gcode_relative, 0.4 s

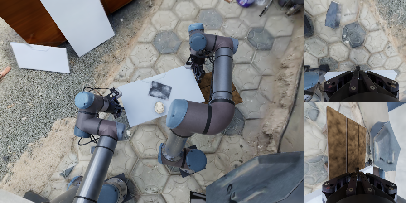R 404 -442 352, -65 6 -76, -76 3 65, 0. L 409 39 333, 0 -41 -91, 100 -7 3, 0. Camera 64 -19 1343, 30 -11 -95, -35 -94 0

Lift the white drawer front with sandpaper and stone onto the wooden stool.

T1 G91 G1 X-7.8 Y-20.9 Z-2.6 A0.2 B-0.5 C-0.7 S0.0
T2 G91 G1 X-0.2 Y-21.8 Z-3.2 A-1.3 B0.0 C-1.0 S0.0
